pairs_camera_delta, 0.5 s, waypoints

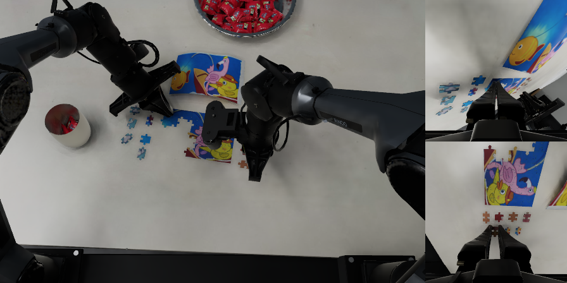R 83 16 711, 3 39 92, 16 -91 38, 13. L -94 -66 761, 55 50 67, 82 -48 -31, 0. Camera 704, 0 -36 -93

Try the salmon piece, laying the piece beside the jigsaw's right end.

R: position x=+18 y=+7 z=+19 rotation rx=+0.5 ry=-0.8 rz=-0.1 grip=-13 | L: position x=-3 y=+3 z=+5 rotation rx=+0.4 ry=-0.8 rz=+0.8
